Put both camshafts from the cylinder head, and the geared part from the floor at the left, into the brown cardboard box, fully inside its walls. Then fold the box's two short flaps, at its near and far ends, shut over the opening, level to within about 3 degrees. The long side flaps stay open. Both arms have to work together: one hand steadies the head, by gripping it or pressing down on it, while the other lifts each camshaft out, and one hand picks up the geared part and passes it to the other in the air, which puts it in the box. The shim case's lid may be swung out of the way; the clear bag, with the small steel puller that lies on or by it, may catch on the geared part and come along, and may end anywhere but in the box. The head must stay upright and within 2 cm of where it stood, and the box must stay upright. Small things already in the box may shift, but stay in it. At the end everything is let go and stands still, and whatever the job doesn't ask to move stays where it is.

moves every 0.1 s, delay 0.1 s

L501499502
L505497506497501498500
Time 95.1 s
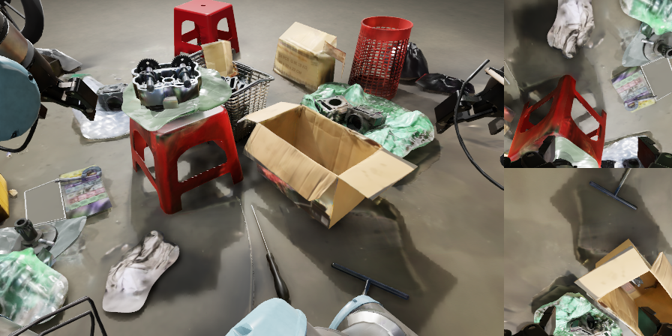C542 R594581371502587549400501502088 L414582381500588548400499503088

L511493514494502496500
L518488524490503493500
L524485536486503490500
L528484549483504487500
L530484562480504483500
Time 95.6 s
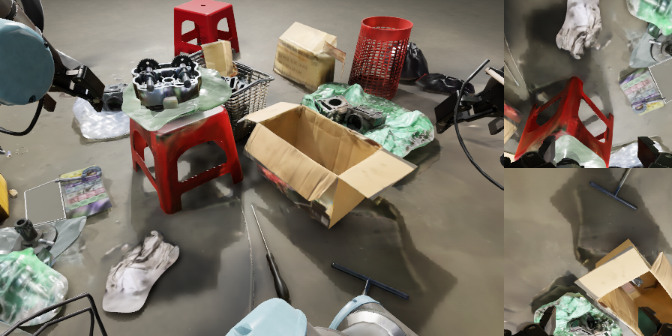C542 R594581371502587549400501502088 L417580386506591541400504505088

L529486575479503479500
L525489586479503476500
L518494596480501473500
L509499603481500471500
L499505607483499469500
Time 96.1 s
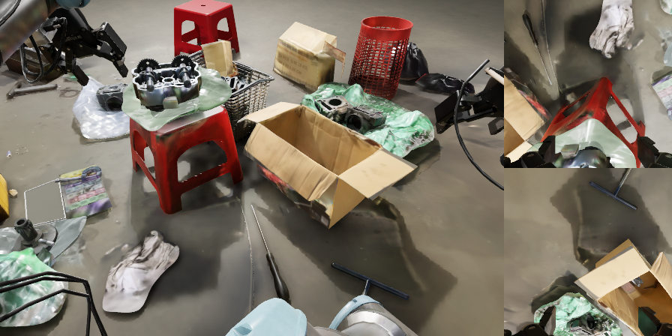C542 R594581371502587549400501502088 L425576408527594521404527505088

L489511607485497469500
L480515603488496470500
L474518594490495472500
L471519582492495475500
L472518567495495479500
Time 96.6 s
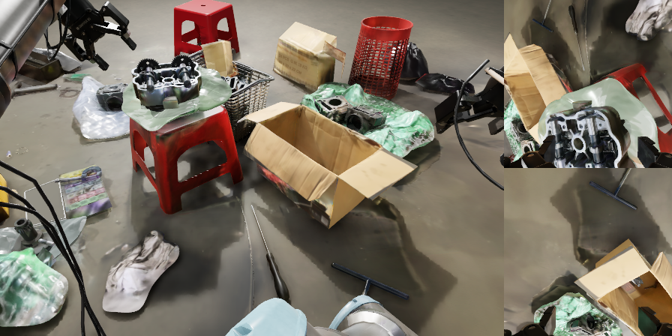C542 R594581371502587549400501502088 L422579439555583509417556496088

L477514549496496484500
L483510532498497490500
L490506518499498494500
L494503510500499497500
L497501505
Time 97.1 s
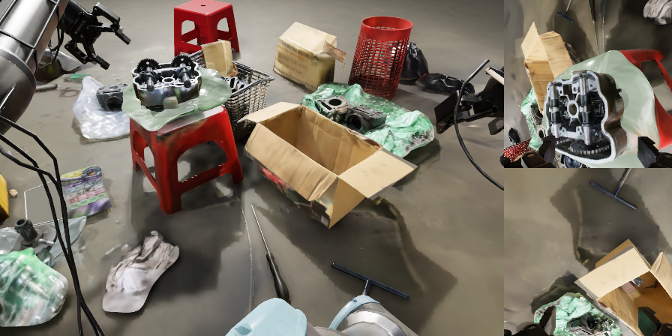C542 R594581371502587549400501502088 L416583453567574508427568491088

L498500502
L499500501
hold
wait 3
L503502501500500500480
L506504502500500500480
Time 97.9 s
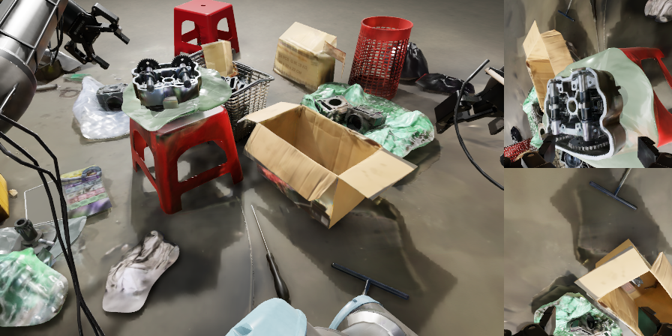C542 R594581371502587549400501502088 L415584454568573509428568491088

L509506502500500500460
L512508502499500500460
L513508502499500500460
L513507502500500500460
L513507502500500500460
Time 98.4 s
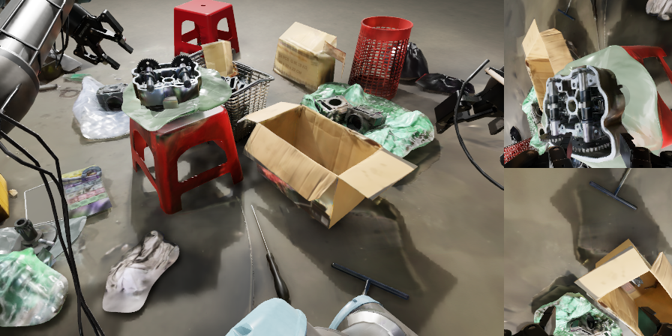C542 R594581371502587549400501502088 L417586455568573508428568491051

L512508502500500500460
L509506501500500500465
L507507500500500500471
L506508500500500500483
L505508499500500500491
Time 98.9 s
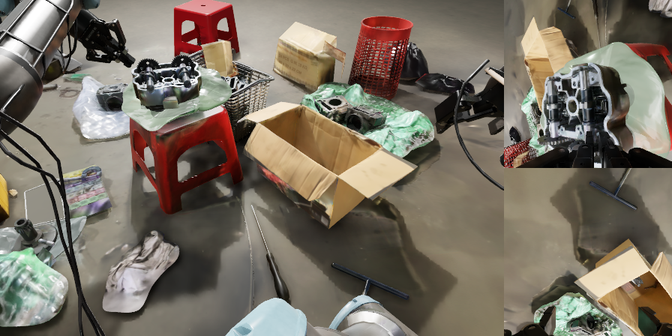C542 R594581371502587549400501502088 L420588455568573508428568491007

L504508499
L503508499
L502507499
L502507499
L501506499
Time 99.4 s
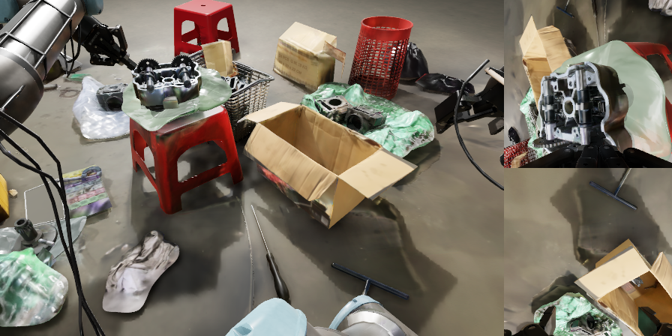C542 R594581371502587549400501502088 L421591456568573508428568491001

L501506499
L501505499
L501504499
L501503499
L501503499
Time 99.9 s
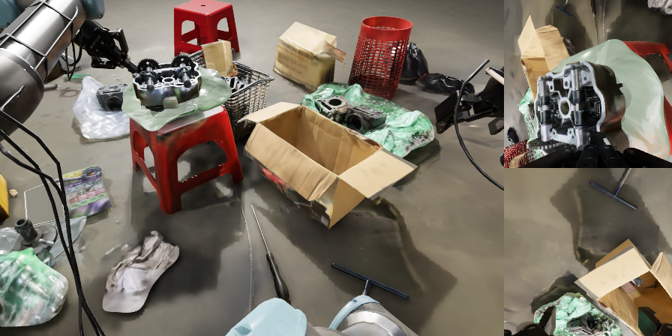C542 R594581371502587549400501502088 L421593456568573508428568491001

L501503499
L501503499
L501503498
L501503498
L501503498
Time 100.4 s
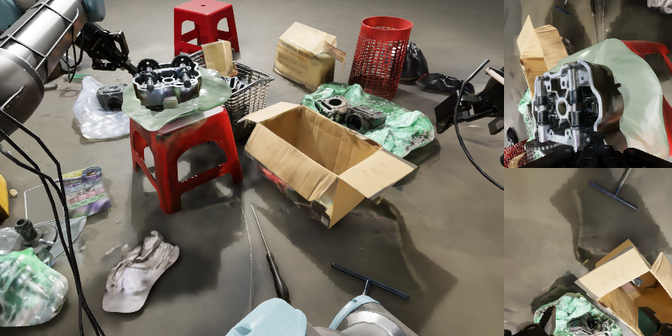C542 R594581371502587549400501502088 L421594456568573509428568491001

L501503499
L501504499
L501505499
L501505499
L501504499
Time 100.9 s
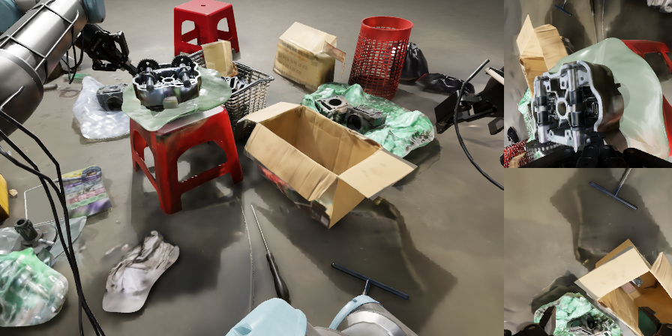C542 R594581371502587549400501502088 L421594456568573509428568491000

L501504498
L501504498
L501504498
L501504498
L501504498
L501503498
L501503498
R500498502 L501503498
R498493509499499500500 L501503498
R496484519499498501500 L501503498
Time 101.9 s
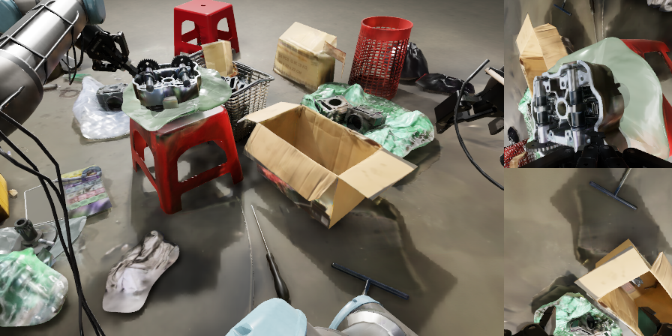C542 R594581371502587549400501502088 L421595456568573509428569492000

R493475534498497501500 L501503498
R487466550497495501500 L501503498
R479461568496494501500 L501503498
R468459586495493501500 L501503498
R452460604495492501500 L501503499
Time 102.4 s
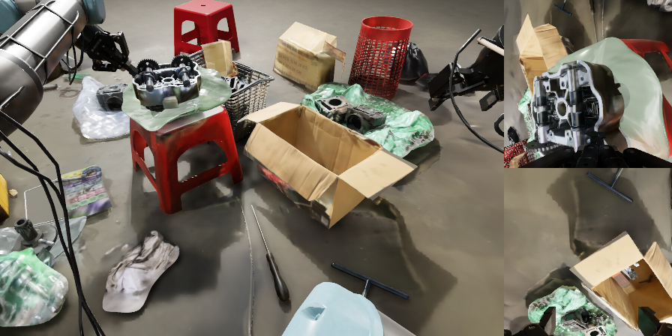C542 R591573382499588547400500498088 L421595456568573509428569491000

R432465619495491501500 L501503499
R441476596497493500500 L501503499
R421483604497493500500 L501503499
R399492608498493499500 L501503499
R414496586498495499500 L501503499
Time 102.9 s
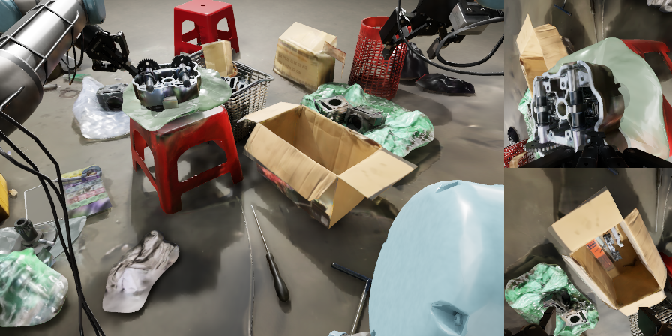C542 R573564412495590542400499490088 L421595456568573509428569491000

R387504592499494499500 L501503499
R412505566499495500500 L501503499
R384513572500494500500 L501503499
R409511552500496500500 L501503499
R378520557500495499500 L501503499
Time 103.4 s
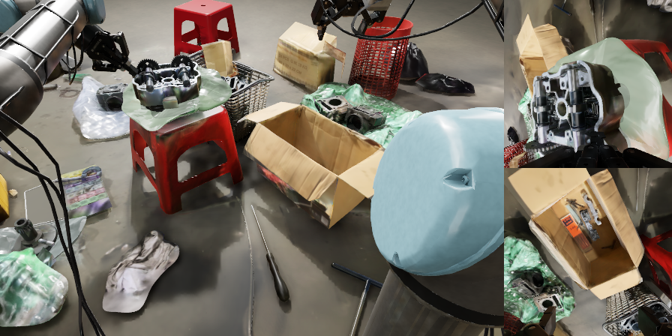C542 R544564437493591541401499484088 L421595456568573509428569491000

R404517541500496499500 L501503499
R374525542501495499500 L501503499
R401521530501496500500 L501503499
R375529527501496500500 L501503499
R403523518501497500500 L501503499
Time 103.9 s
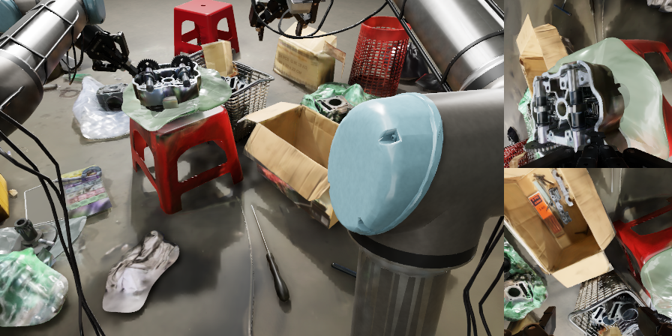C542 R511570450492591541402500480088 L421595456568573509428568491000

R382530514501496500500 L501503499
R370535508502496500500 L501503499
R394529504502497500500 L501503499
R393531498502497500500 L501503499
R405528494501497501500 L501503499
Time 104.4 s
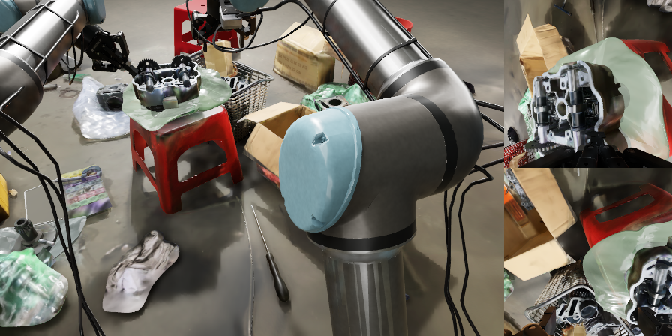C542 R477578453490590541403500476088 L421595456568573509428568491000

R423524493 L501503499
R445517494 L501503499
R467511496 L501503499
R482506498 L501503499
R491504499 L501503499
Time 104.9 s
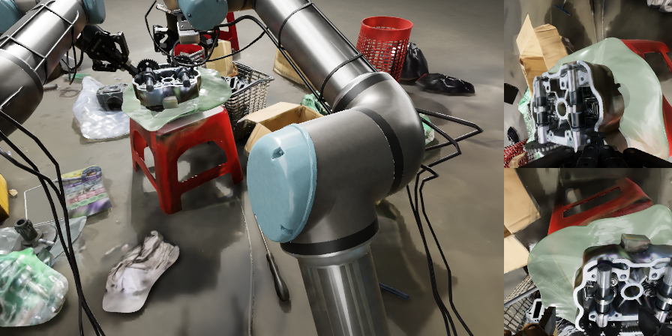C542 R456584451488590542403500474088 L421595456568573509428568491000

R496502500 L501503499
R498502500 L501503499
L501503499
L501503499
L501503499
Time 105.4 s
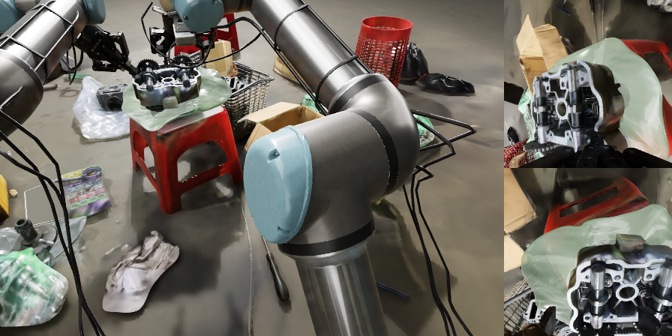C542 R454585451488590542403500474088 L421595456568573509428568491000

L501503499
L501503499
R498504502501499500483 L501503499
R497508505501499500483 L501503499
R495513507500498500465 L501503499
R494515508500498500465 L501503499
R494518509500498500461 L501503499
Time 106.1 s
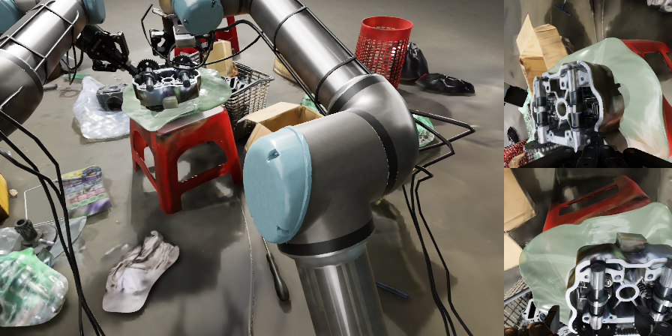C542 R454587452488590542404500473076 L421595456568573509428568491000

R494519509500498500471 L501503499
R495519509500498500478 L501503499
R495520509500498500489 L501503499
R496518508500499500494 L501503499
R497517508 L501503499
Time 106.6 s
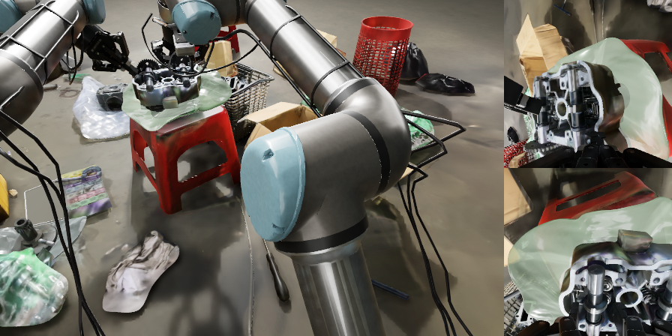C542 R452592455487590542404500471041 L421595456568573509428568491000

R498514506 L501503499
R499512505 L501503499
R500508504500500500460 L501503499
R501505503500500500460 L501503499
R501503502500500500460 L501503499
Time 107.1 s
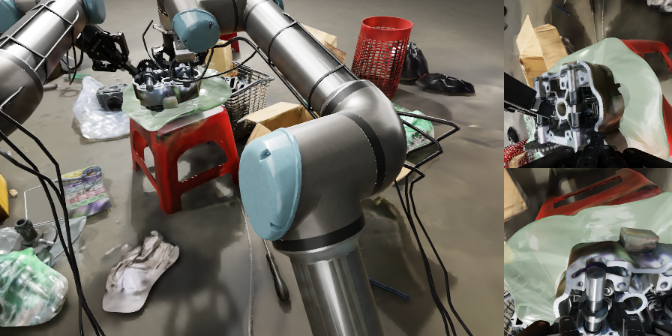C542 R451596456487590542404500471041 L421595456568573509428568491000

R501502501 L501503499
R501502501499500500467 L501503499
R500502500499500500471 L501503499
R500502500499500500471 L501503499
R500501500499500500471 L501503499
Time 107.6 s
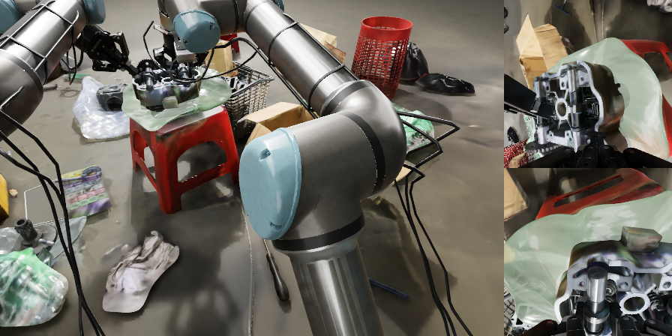C542 R451596457487590542404500471030 L421595456568573509428568491000

L501503499
L501503499
L501503499
L501503499
R500491500 L501503499
R500480500 L501503499
R501468499 L501503499
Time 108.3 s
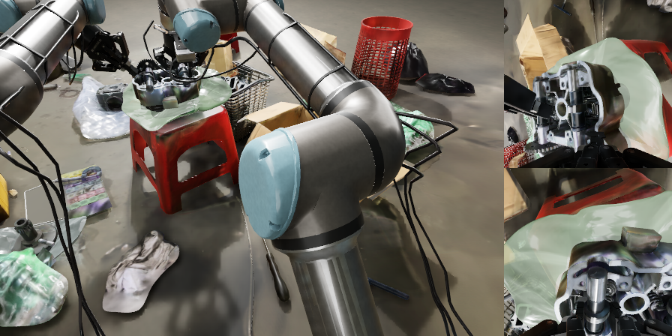C542 R451596457487590541404500471030 L421595456568573509428568491000

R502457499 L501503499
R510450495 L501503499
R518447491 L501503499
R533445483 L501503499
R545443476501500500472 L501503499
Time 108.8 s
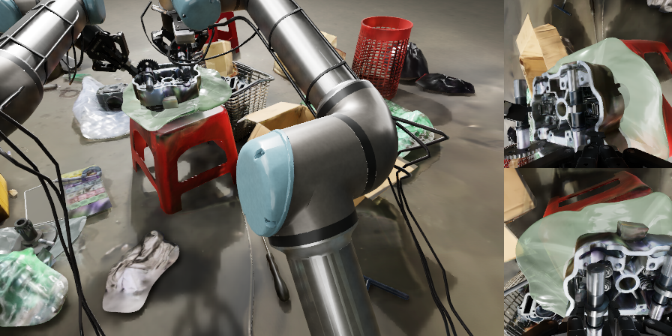C542 R453585456487590541404500471026 L421595456568573509428568491000

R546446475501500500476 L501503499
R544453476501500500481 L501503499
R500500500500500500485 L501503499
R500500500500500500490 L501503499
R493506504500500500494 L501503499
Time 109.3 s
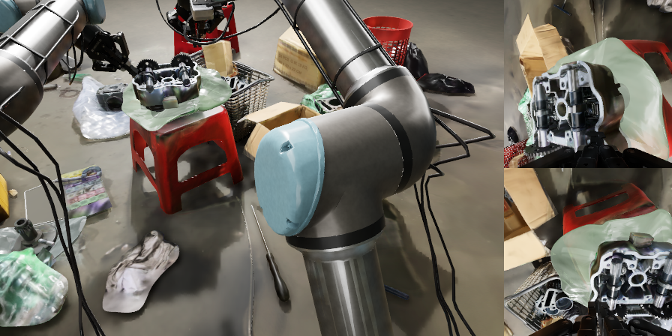C542 R464573451487590541404500471004 L421595456568573509428568491000

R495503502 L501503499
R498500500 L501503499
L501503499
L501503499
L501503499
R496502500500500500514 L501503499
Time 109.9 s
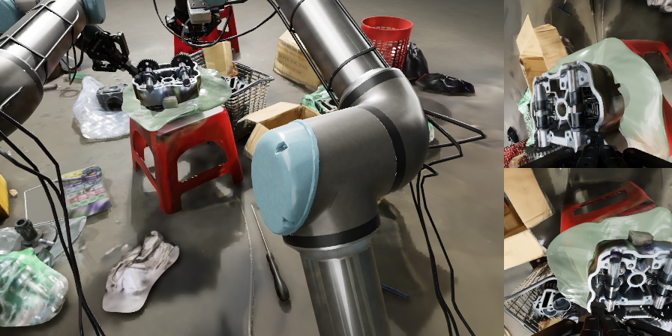C542 R462574452487590541404500471000 L421595456568573509428568491000

R492506500501500500508 L501503499
R489510500501501500516 L501503499
R486514501501501500516 L501503499
R485516501501501500517 L501503499
R485517502500501500513 L501503499
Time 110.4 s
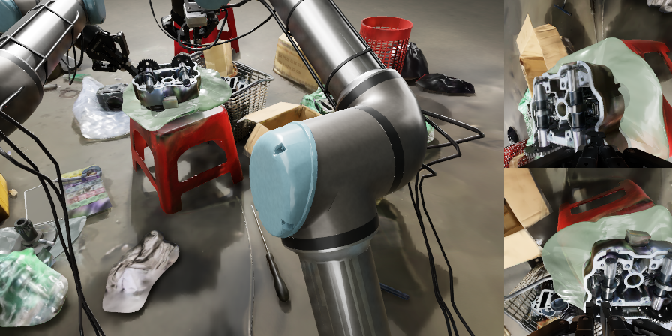C542 R460576452487590542404500471012 L421595456568573509428568491000

R485518502500501500520 L501503499
R485518502500501500516 L501503499
R485518502500501500520 L501503499
R486519503501501500516 L501503499
R488520504501501500513 L501503499
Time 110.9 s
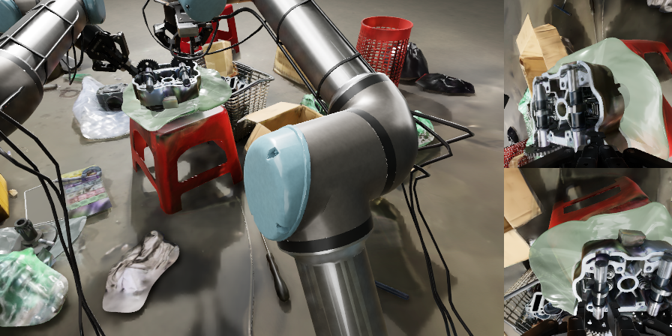C542 R455581452488590543404500472030 L421595456568573509428568491000

R489520505501500500509 L501503499
R492521507500500500505 L501503499
R493521508 L501503499
R495521509 L501503499
R496521510 L501503499
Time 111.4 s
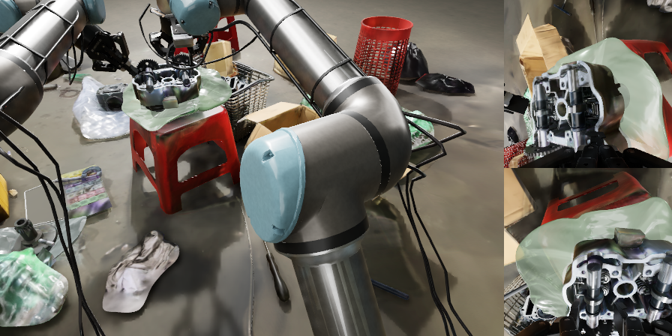C542 R452587453488589543404500473041 L421595456568573509428568491000

R497521510 L501503499
R497521510 L501503499
R498520510 L501503499
R498519509 L501503499
R499516508 L501503499
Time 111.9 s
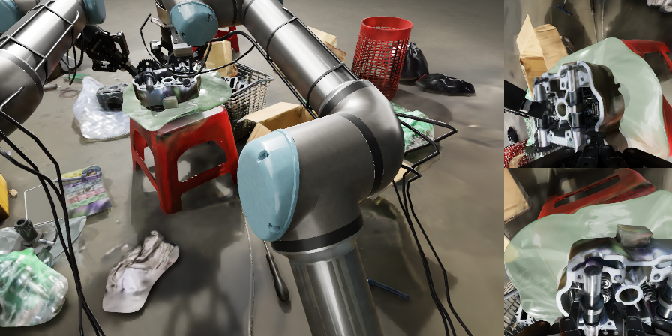C542 R451593456488589543404500472041 L421595456568573509428568491000

R500513507 L501503499
R500509505500500500460 L501503499
R501506503500500500460 L501503499
R501504502500500500460 L501503499
R501503502 L501503499
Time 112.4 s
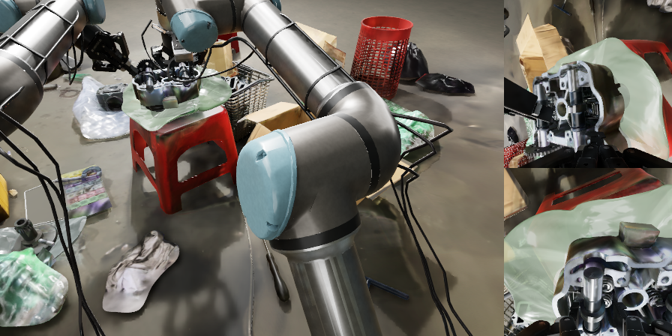C542 R450596458488589543404500472037 L421595456568573509428568491000

R501502501500500500468 L501503499
R499502500500500500473 L501503499
R499502500500500500473 L501503499
R499502500499500500473 L501503499
L501503499
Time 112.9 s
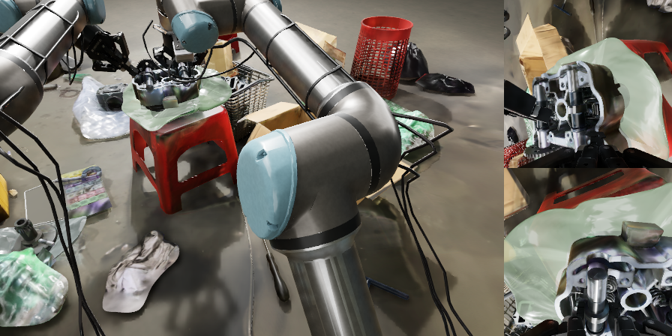C542 R451596458488589544404501473028 L421595456568573509428568491000

L501503499
L501503499
L501503499
R499491499 L501503499
R499480499 L501503499
R500468499 L501503499
